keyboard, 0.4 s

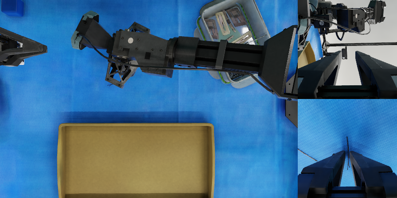R -36 688 99, -1 100 0, 45 0 89, 1. L -189 472 93, 100 0 2, 0 -100 0, 18. Camera 699, 2 100 0, 100 -2 0

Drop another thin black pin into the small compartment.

R> d74 r42 s12 q12 l2 x1
